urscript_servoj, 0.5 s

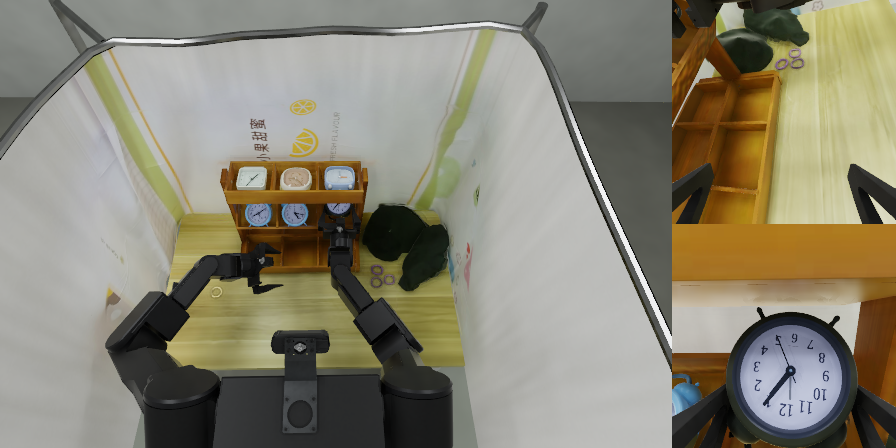R joints -29 4 39 -65 -24 -32 -13, 623 -87 280, 99 0 15, 0 -100 0, 84. L joints 36 -35 -48 77 16 -51 -5, 454 102 200, 23 -80 -56, -96 -9 -26, 99. Camera -85 -39 1355, 52 -3 -85, -2 -100 3
servoj([-0.5148, 0.0783, 0.6851, -1.1266, -0.4188, -0.5606, -0.2264]) # right
rq_move(41) # right
servoj([0.6269, -0.6090, -0.8449, 1.3435, 0.2724, -0.8833, -0.0871]) # left
rq_move(2) # left

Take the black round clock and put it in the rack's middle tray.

servoj([-0.5358, 0.0433, 0.6720, -0.9988, -0.4448, -0.5261, -0.3025]) # right
rq_move(144) # right
rq_move(0) # left
